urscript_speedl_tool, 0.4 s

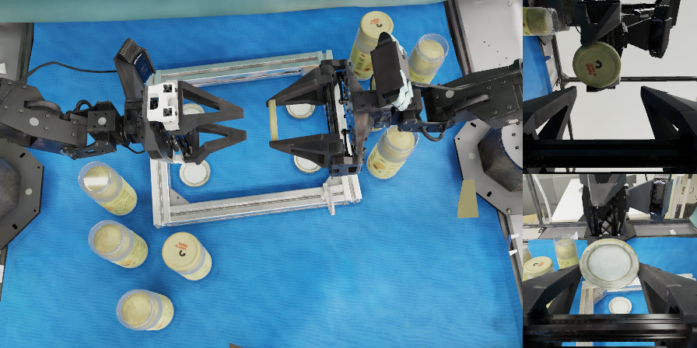R 17 548 260, -100 6 -6, -6 1 100, 55. L -43 532 249, 100 -1 7, -1 -100 0, 62. Camera 784, -1 95 32, 100 1 0

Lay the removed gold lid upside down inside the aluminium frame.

speedl(in_tool([-0.108, 0.033, -0.039, -0.09, -0.68, 0.04]), a=5) # right
rq_move(92) # right
speedl(in_tool([0.009, -0.005, -0.099, -0.01, 0.03, 0.20]), a=5) # left
rq_move(0) # left
